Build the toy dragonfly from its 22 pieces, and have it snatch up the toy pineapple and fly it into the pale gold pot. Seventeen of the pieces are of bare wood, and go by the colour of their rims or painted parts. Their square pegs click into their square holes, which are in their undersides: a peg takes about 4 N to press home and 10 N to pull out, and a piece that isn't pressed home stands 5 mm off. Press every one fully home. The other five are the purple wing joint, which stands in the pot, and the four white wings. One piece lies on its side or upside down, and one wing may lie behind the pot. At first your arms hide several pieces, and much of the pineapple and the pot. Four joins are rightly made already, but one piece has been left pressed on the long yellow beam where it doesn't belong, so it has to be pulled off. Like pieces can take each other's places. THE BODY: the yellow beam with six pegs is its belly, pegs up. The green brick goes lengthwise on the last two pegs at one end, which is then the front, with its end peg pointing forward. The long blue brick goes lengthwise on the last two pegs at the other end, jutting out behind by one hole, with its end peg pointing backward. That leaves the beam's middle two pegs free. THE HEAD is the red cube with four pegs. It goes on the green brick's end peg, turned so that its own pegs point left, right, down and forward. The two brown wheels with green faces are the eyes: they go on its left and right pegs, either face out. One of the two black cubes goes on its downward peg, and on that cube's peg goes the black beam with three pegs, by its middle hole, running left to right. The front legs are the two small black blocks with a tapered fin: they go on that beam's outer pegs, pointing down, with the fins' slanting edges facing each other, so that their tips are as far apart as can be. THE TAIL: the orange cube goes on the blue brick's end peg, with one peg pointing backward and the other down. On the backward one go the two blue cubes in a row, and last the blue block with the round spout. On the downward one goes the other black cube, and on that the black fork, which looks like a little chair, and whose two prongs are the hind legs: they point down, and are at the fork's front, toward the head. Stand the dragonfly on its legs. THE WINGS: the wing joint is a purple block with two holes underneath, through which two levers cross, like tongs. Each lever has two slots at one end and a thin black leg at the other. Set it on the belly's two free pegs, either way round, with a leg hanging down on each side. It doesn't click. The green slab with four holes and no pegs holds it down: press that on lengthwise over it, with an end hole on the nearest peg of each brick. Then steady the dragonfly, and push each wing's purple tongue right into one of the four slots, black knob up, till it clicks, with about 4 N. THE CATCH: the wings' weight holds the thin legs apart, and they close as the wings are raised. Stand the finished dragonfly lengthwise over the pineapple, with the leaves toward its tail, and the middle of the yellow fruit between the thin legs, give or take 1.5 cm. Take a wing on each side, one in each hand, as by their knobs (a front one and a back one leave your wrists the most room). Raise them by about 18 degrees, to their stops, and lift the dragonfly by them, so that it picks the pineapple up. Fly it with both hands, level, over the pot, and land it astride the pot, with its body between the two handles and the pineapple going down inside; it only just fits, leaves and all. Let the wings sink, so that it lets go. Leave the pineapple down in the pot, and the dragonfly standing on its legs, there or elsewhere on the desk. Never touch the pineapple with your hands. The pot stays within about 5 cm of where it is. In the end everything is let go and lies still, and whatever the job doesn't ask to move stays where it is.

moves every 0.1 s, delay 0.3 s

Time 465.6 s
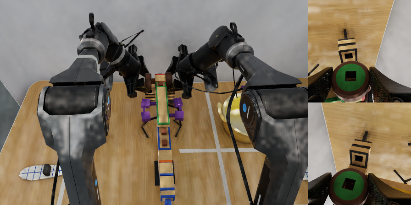C553 R514642375449583521503525403051 L497641374547586518497481598051

L505498500
L505498500
L504498500
L504498499
L503498499
L503498499
L503498499
L503498500
L503498500
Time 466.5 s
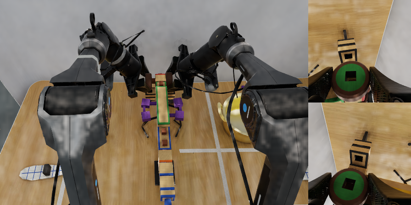C553 R514642375449583521502525403051 L498641374547586518497481598051

L502499500
L502499500
L502499500
L502499500
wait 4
L497499500
L493499500
L492500500
L491500500
L491500500
L491501499
L491501499
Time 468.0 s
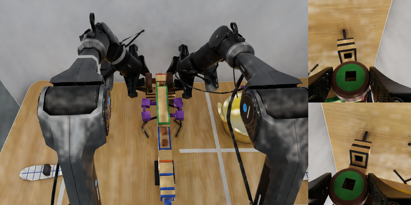C553 R515642375449583521502525403051 L498641374548586519497480598051

L491501499
L491501499
L491501499
L492501499
L493501500
L494501500
L494502501
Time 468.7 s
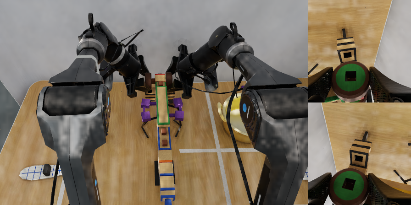C553 R514642375449583521503526403051 L497640374548586519497480598051

L494502501
L495502501
L497502501
L497502501
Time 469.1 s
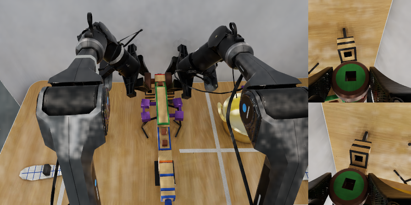C553 R514642375449583520503526403051 L497640374549586518498481598051

L497502501
L497502500
L498501500
L498501501
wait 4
L500502500499498500490
L499502500498497500490
L499502500
L500502499
hold
